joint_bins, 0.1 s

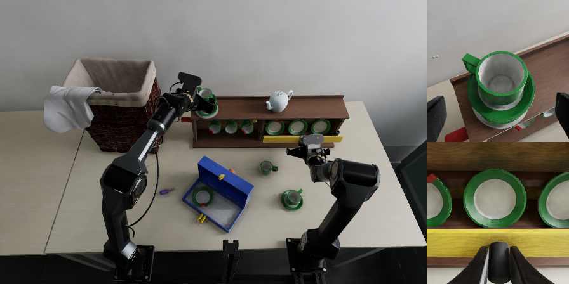R joints -13 108 -34 -13 -42 3, 417 -366 96, 88 -6 -46, -6 -100 1, 18. L joints -27 113 -107 1 40 -2, 501 50 298, 70 -33 -63, -43 -90 1, 97. Camera -158 4 998, 55 0 -83, -3 -100 -3

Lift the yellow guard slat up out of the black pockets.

129 132 122 128 139 128 10 128 128 128 128 128 128 249
